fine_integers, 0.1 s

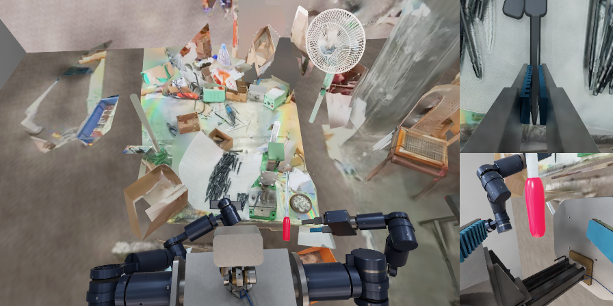R 213 -301 332, 13 84 -53, -9 -52 -85, 91. L 440 26 23, 34 -3 -94, -9 -100 0, 6. Camera -84 15 1323, 56 -1 -83, -5 -100 -2
21262,-30088,33234,-21235,1703,-851,9082,44043,2641,2263,30729,-1376,5392,575

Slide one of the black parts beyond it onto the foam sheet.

21269,-30097,33248,-21232,1705,-860,9167,43833,2255,2184,30702,-1388,5461,394
